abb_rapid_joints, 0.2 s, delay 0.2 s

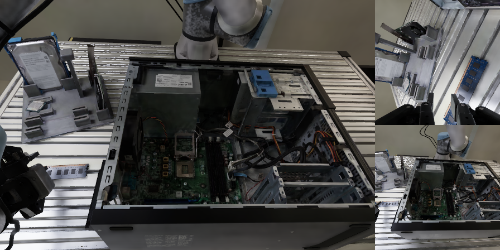R joints 53 -41 65 -71 -123 42, 472 -366 57, -79 -10 -61, 53 39 -75, 29. Camera 719 -109 469, -64 9 -76, 6 100 7
MoveAbsJ [53.4,-41.4,65.5,-71.3,-122.6,41.7], vmax, fine, tool0;
g_MoveTo 28.7;

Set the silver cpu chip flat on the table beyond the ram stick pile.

MoveAbsJ [47.1,-52.9,81.0,-88.2,-122.5,-2.6], vmax, fine, tool0;
g_MoveTo 51.6;
